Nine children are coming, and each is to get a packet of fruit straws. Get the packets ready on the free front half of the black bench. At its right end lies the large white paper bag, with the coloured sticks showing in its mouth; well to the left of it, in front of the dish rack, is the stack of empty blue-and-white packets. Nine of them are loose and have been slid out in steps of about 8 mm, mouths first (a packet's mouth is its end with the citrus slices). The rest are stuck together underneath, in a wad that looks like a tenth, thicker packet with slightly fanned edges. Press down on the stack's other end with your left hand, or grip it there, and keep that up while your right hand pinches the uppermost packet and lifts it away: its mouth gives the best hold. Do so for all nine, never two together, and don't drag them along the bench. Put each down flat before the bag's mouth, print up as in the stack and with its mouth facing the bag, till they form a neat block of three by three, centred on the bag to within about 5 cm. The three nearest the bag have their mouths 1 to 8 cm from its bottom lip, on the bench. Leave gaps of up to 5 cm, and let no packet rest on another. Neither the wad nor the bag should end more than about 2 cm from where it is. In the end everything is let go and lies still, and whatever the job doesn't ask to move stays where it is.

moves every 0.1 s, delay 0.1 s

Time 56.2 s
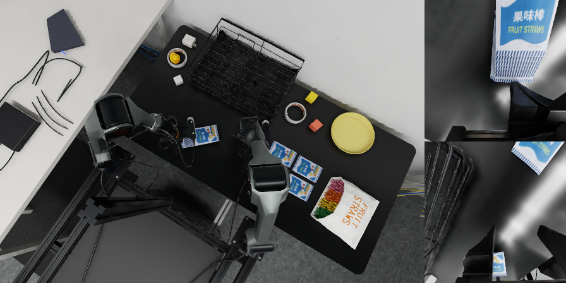C578 R536757303501600500506500400084 L472768305507600501516500401000

R465501518498494500500 L502502501
R467501517497495500500 L502502501
R476501510497497500500 L502502500
R480503506497498501500 L502502500
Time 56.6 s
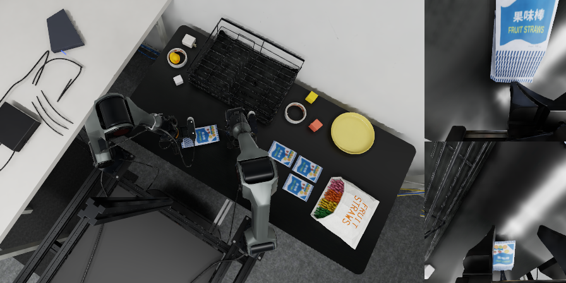C578 R525758310501600500513500401084 L472768305507600501516500401000

R482504505498498501500 L502502501
R483504505498498501500 L502502501
R485503504498498500500 L502502501
R488502501 L502502501
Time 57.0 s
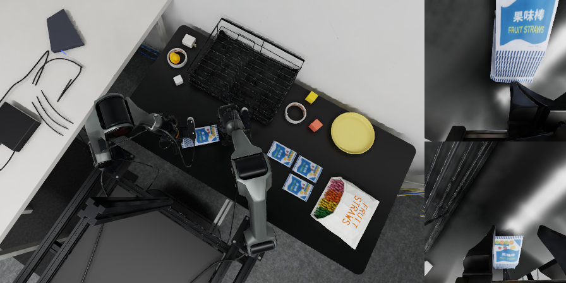C578 R520759313501600500516500401084 L472768305507600501516500401000

R490502500 L502502501
R492502499 L502502501
R492503499 L502502500
R492503499 L502502500
